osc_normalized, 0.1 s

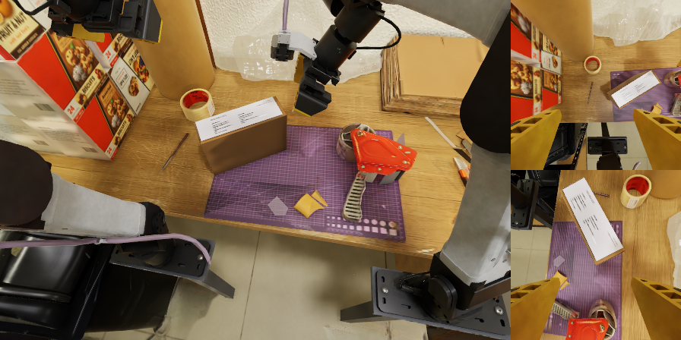R 326 17 199, -12 51 -85, 99 8 -9, 94. L 273 303 350, 47 0 -88, -2 -100 -1, 94. Camera -88 -7 581, 49 17 -85, 18 -98 -9

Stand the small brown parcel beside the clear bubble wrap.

[0.013, 0.102, -0.042, 0.012, -0.008, 0.136, -1.00, 0.000, 0.000, 0.000, 0.000, 0.000, 0.000, -1.00]
